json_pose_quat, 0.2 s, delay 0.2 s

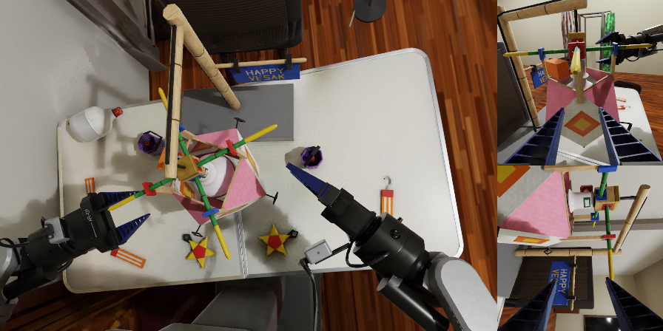R 336 -179 363, 58 81 -7, 5 5 100, 67. L 273 131 345, 41 -91 -2, -91 -41 -2, 49. Camera 284 -201 903, 11 19 -98, 0 -98 -19
{"right": {"position": [0.336, -0.179, 0.363], "rotation": [0.205, 0.226, 0.695, 0.651], "gripper": 0.067}, "left": {"position": [0.273, 0.131, 0.345], "rotation": [0.373, 0.597, -0.393, 0.592], "gripper": 0.049}}

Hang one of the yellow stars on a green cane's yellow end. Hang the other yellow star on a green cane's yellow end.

{"right": {"position": [0.306, -0.180, 0.313], "rotation": [0.102, 0.253, 0.776, 0.568], "gripper": 0.068}, "left": {"position": [0.245, 0.144, 0.296], "rotation": [0.344, 0.623, -0.469, 0.523], "gripper": 0.066}}
